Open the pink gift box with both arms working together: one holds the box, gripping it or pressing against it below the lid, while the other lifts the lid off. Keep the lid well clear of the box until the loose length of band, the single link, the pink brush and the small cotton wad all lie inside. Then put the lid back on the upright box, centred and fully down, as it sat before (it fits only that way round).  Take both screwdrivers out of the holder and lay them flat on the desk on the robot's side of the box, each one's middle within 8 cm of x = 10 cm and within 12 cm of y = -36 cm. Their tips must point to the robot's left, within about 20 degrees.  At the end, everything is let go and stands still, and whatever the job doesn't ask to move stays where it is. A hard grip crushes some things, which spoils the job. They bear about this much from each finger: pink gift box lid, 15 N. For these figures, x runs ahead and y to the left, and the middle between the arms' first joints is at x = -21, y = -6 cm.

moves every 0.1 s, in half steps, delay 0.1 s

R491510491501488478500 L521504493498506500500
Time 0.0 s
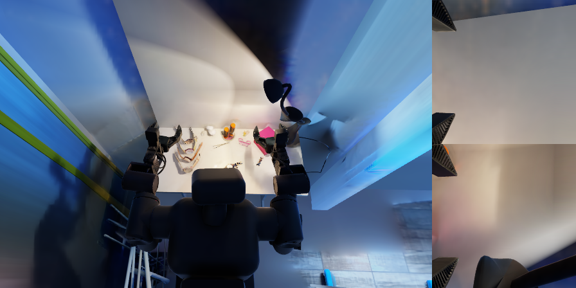C562 R559747408491528596599498510103e571774282 L444748411516527595599499484104e428776287

R483522480501474458500 L545510486498510502500
R476542469500462436500 L585516473496520502500
R475546465504456421500 L610524462493526505500e473494493
R484548470505452415500 L622526458493528505500e468494502
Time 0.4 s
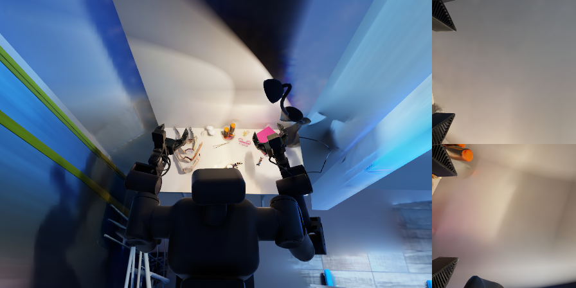C562 R556750404482528594589463528103e592764275 L456751407525530592597499474104e427776286

R495542478509450412500e649342483 L620526459493528505500
R509534489515452411500e617342499 L625526456493530505500
R515530492517452413500 L628522458495530505500
R517530494518452415500 L628524458495530505500e491496541
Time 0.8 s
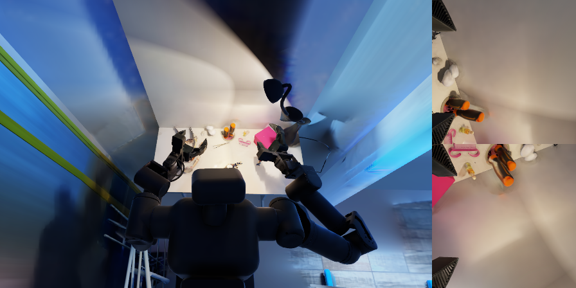C562 R555754401470533589535417543103e619736271 L481757399541536584589501455104e424775289

R520526496518454415500 L626526460493528505500e496496551
R520526498520454415500 L623530468495528505500
R520524501520452417500 L626530474494530503500
R519528510522452419500 L625542484495528505500
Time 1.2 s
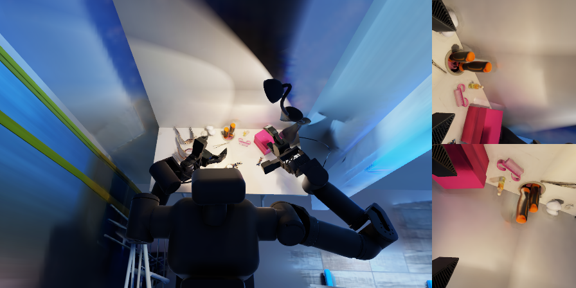C562 R558758400462541583464411528103e627718275 L507763391556541572579500438104e425775297

R518526518528450422500 L625542496498526502500
R513534525529446426500 L622552507498526502500e505484568
R512540531529444426500 L617560516498524502500e511480571
R508542533529442428500 L608564529500522504500
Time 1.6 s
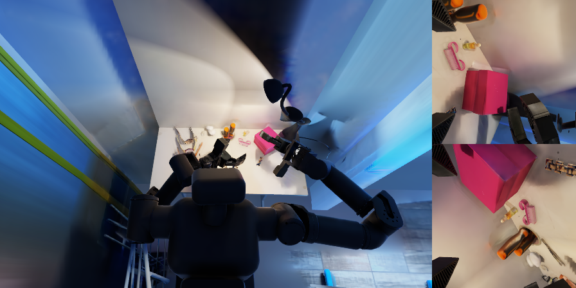C562 R560764404456548576417446486103e629709284 L533773390568543559566499425104e429773309

R506544533529442430500 L608566529502522502500
R507542527523454443500 L590552525502516502500
R504536518517464456500 L571544519500512502500
R503520508507482477500 L540518511500508500500e516486532
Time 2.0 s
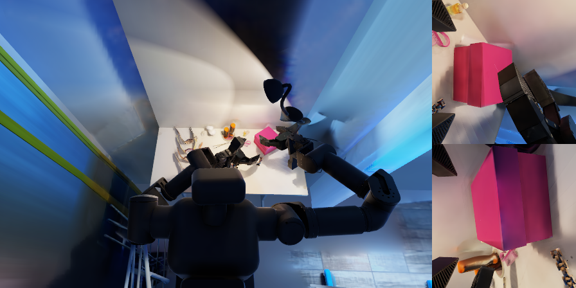C562 R561772411452555569417498444103e628700297 L554786396576543549554500416104e434770320

R502508502499496494500 L513506504e500490518
R502504498 L499498504
hold
hold
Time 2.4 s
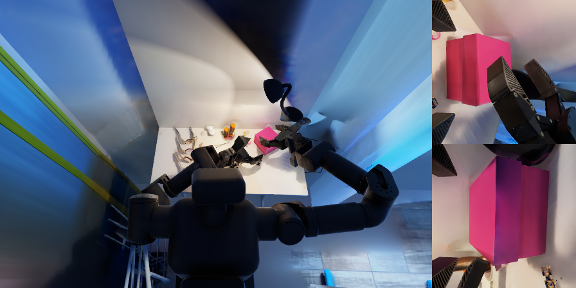C562 R562773411452556568418500442103e628698300 L555787397576544548553500415104e436768323

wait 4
R497504506 L516514514
R493506511 L532530528
R490508517 L533530522
R488512520 L528518515
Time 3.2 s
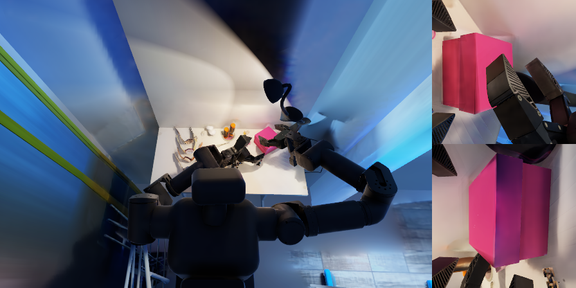C562 R560774413452556568418500443103e627697303 L559791400576544548553500415104e439767325

R489514522 L524512513e511486525
R489514522 L524512513e510482529
R490510519 L509508511502498502490
R490506515502498500500 L504502503500498502490
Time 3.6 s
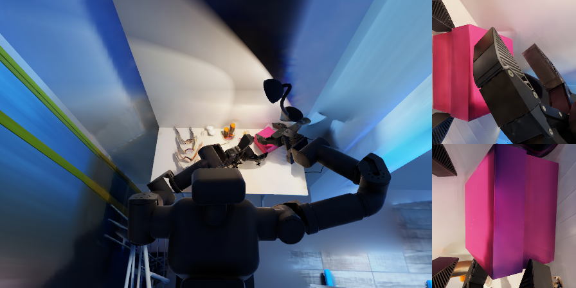C562 R558776417452556567418500442103e625695309 L563793403576544548554500416103e442765328

R495502509 L504500498500500500492
R499500504 L502500498500502500495e495494509
R499498504 L502500500500500500495e493494509
R498498502 L499500504500500500495
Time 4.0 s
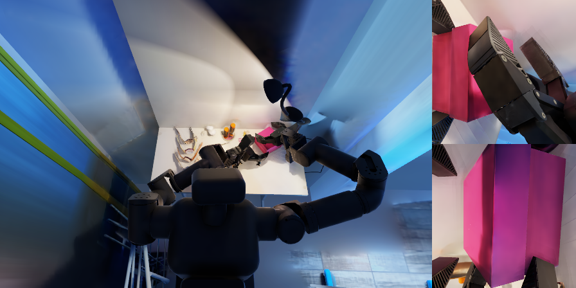C562 R558777418452556567418500442103e624695311 L564793403576544548554500416099e442765329

R498496502 L500500498500500500505
R498496502
R498498502
hold
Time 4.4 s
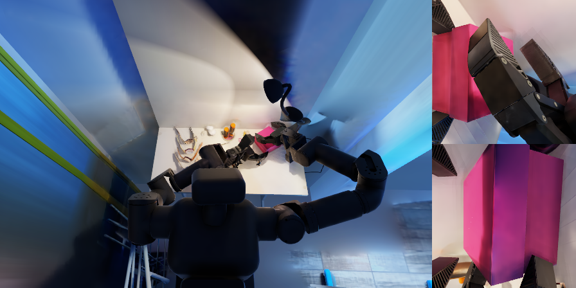C562 R558777418452556568419500442103e624695311 L563793403575544549554501416099e441765329

hold
hold
hold
R504512500
R506524499500502500500
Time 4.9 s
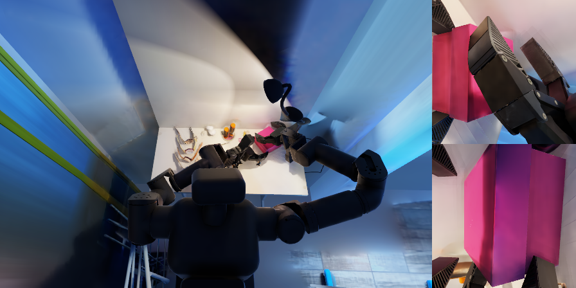C562 R557777419452556568419500442103e624695311 L563793403576544549554500416099e441765329

R507530493
R507532489
R507520491498500500495
R503510494498500500495
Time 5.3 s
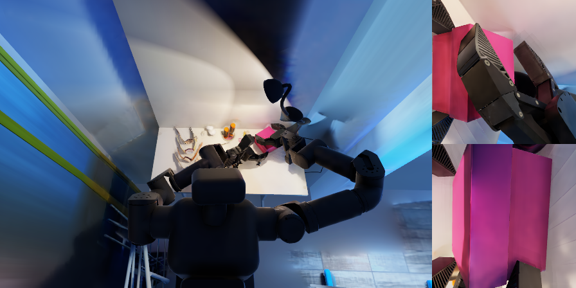C562 R558781418452555568418500442103e624696312 L563793403576544549554500416099e441765329

R502504498498500500492
R502504498500500500492
R502504498500502500492
R502504498498502500495
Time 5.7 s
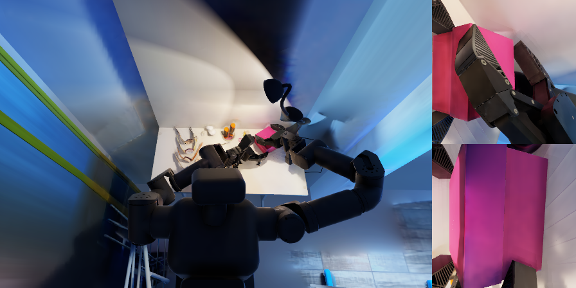C562 R558782418452555568418500442099e624696312 L563793403576544549554500416099e441765329

R502504498498500500495
R502494498498500500506
R501486496
R500470498
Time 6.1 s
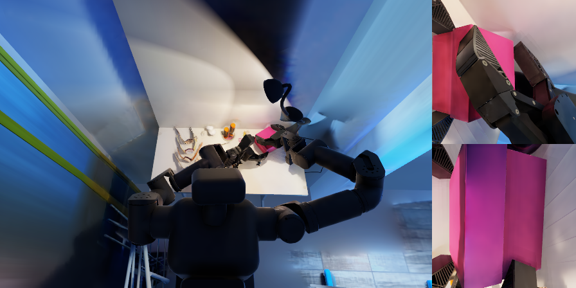C562 R559781417452556568418500443099e624696312 L564793403576544549554500416099e441765329

R498460502
R499456504
R497456504
R497460504
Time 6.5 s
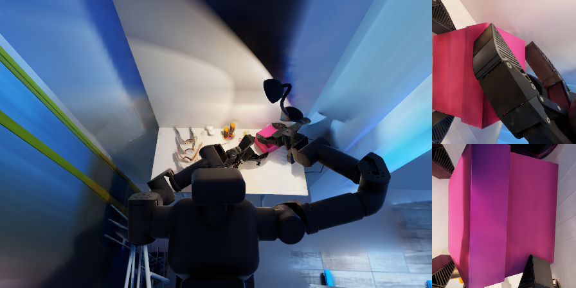C562 R559776417453557567418499443099e625695309 L564793402576544548554500416099e441765329

R497466504
R497478504
R495488505
R496494502
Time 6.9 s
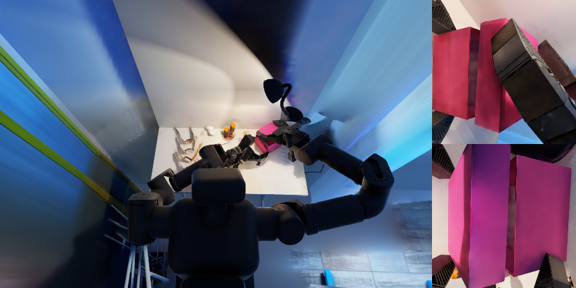C562 R559771417453556568418500443099e625694307 L564793402576544549554500416099e441765329

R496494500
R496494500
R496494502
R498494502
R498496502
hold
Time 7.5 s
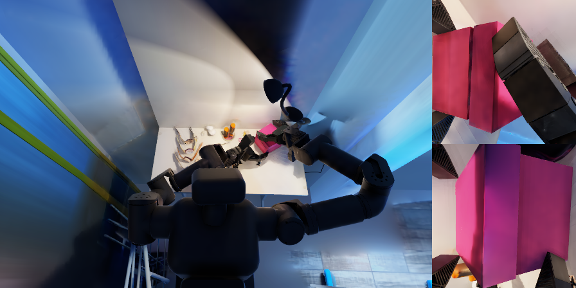C562 R559771417452556568418499443098e625694307 L564793403576544549554500416099e441765329

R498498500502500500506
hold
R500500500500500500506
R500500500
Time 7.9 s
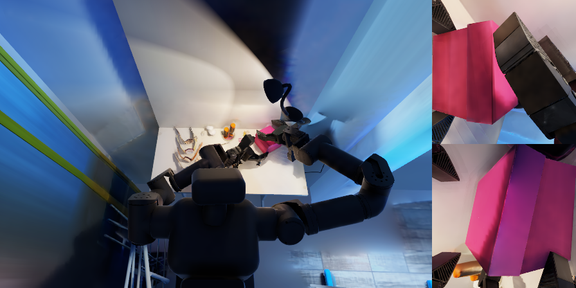C562 R559770417452556568418500443093e625694307 L564793403576544549554500416099e441765329

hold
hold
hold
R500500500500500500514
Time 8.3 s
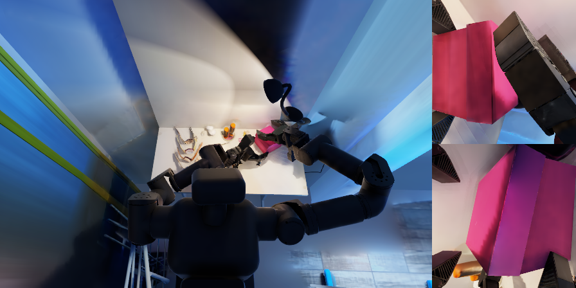C562 R559770417452556568418500443091e625694307 L564793403576544549554500416099e441765329

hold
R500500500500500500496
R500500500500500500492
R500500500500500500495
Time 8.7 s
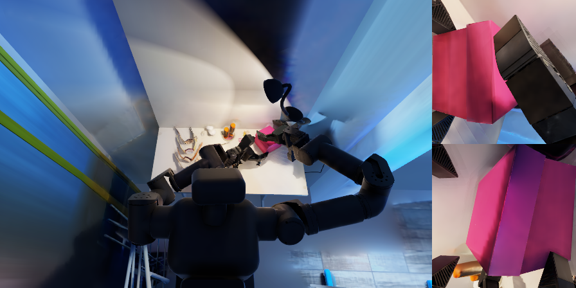C562 R559770417452556568418500443098e625694307 L564793403576544549554500416099e441765329

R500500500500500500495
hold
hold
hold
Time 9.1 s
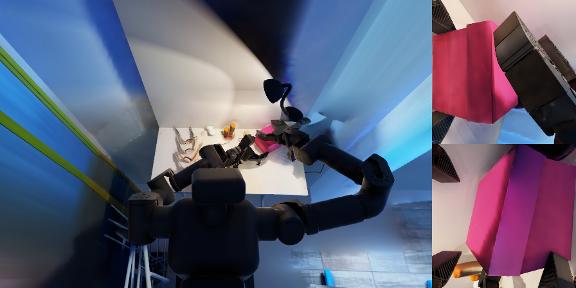C562 R559770417452556568418500443091e625694307 L564793403576544549554500416099e441765329

hold
hold
R500508504491500509513
R501516510482500518513
R508518517482502518510
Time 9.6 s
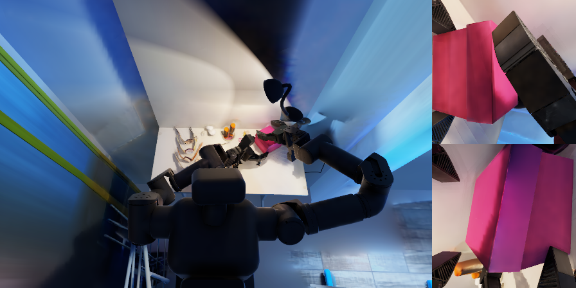C562 R558772418448556564419490443099e625693309 L564793403576544549554500416099e441765329

R508520515482502518505
R505514509489500509500
R505506505
hold
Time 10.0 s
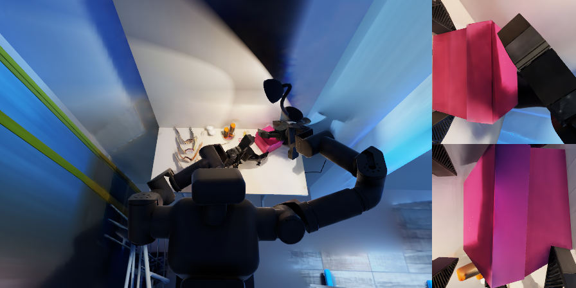C562 R559774420444557560419479445103e623692313 L564793403576544549554500416099e441765329

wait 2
R502512498
R501522494
R501528490
R502528486
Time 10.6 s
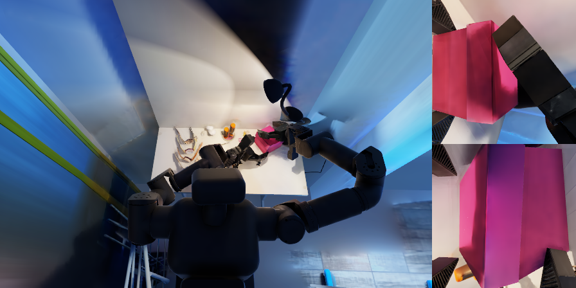C562 R559776419444557560420479444103e623693314 L564793403576544549554500416099e441765329

R501518490498500502495
R501508494498500502495
R502504500500500500495
R502502500500500500492
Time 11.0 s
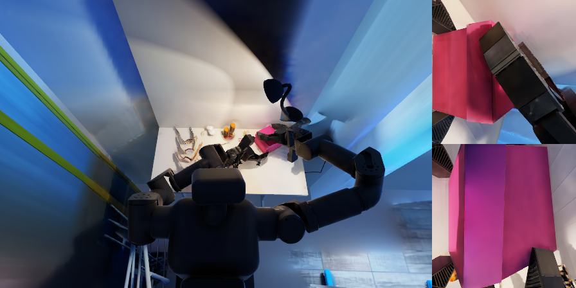C562 R559779418443557560420478444100e623694314 L564793403576544549554500416099e441765329

R502502500500500500492
R502502500500500500495
R502502498500500500495
R502502498500500500506
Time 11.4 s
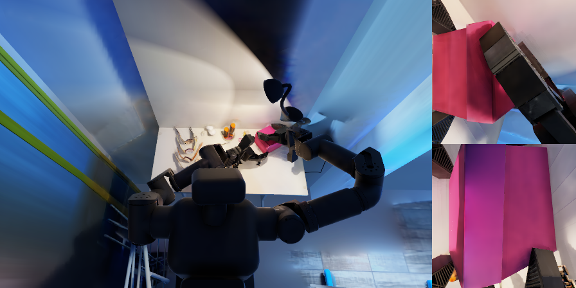C562 R559779418443557560420478444099e623694314 L563793403575544549554501416099e441765329

hold
hold
hold
R500500500503500496500
R500496500507500491500
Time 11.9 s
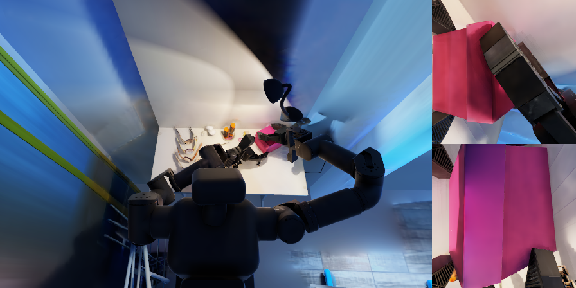C562 R559779418443557560420479444099e623694313 L563793403576544549554501416099e441765329

R500490500510500487500
R500486500514500484500
R498480500514500486500
R498476500514500486500
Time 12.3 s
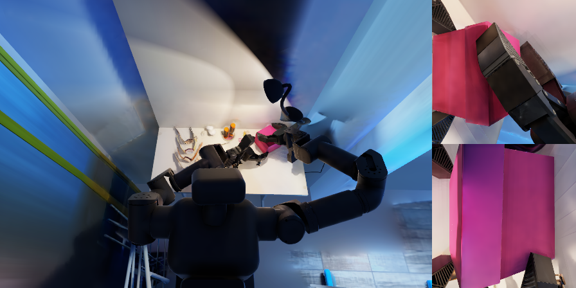C562 R559778418449557564419491443099e624694311 L564793403576544549554500416099e441765329

R496470502511500491500
R496466502507500495500
R497468504
R495470505
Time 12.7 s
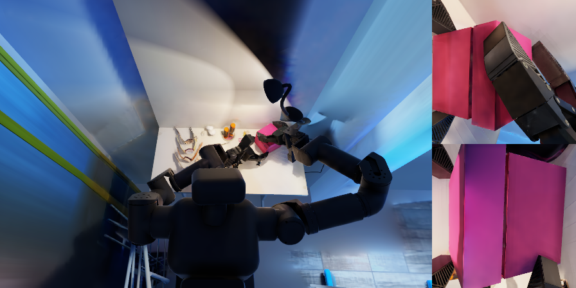C562 R560773417453557567418500443099e625694308 L564793403576544549554500416099e441765329

R495480505
R494486503
R496490502
R496492502
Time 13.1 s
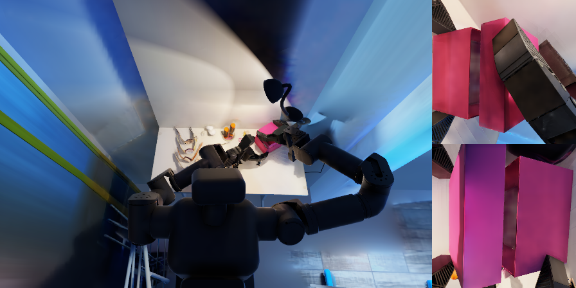C562 R560771417453556568418500443099e625693307 L564793403576544549554500416099e441765329

R496492502
R496492502
R496494502
R498496502
hold
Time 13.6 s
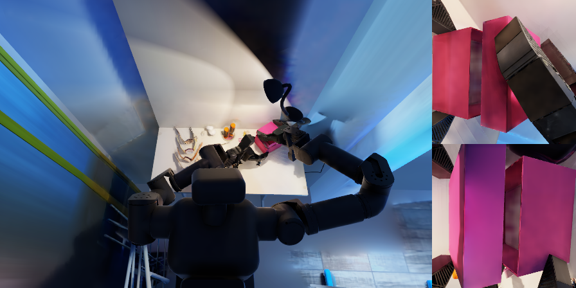C562 R559770418452556568418500443099e626694306 L564793403576544549554500416099e441765329

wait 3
R515500474 L500500500500500500514
R530500448 L500500500500500500505
R550504419 L480482486
R558500404 L456466471e446496501
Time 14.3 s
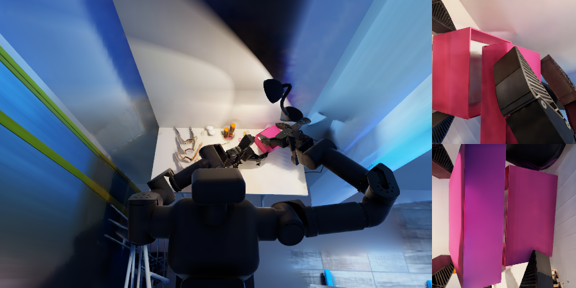C562 R564771410453557567419501442099e627700296 L563793402575544549554501416102e440765329

R553504397 L427460481498482500491e445508481
R546508398503504506500 L407468496497464504491
R527536394 L415474499494454503481
R515560391 L420484504492450503486
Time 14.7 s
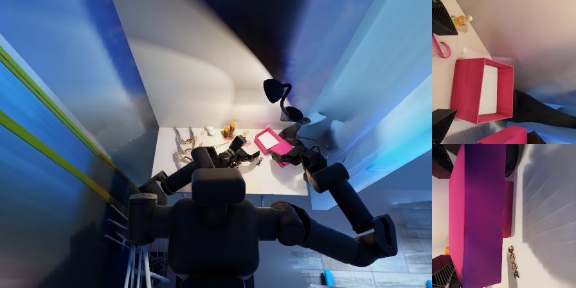C562 R574773389452556568419501442099e624722266 L547786401563547561569502428095e433767324

R500560405 L443488499494460499485
R496554424 L458490499496470499491e515512474
R495532458 L480498499496484499495e503504494
R496518480 L498494500
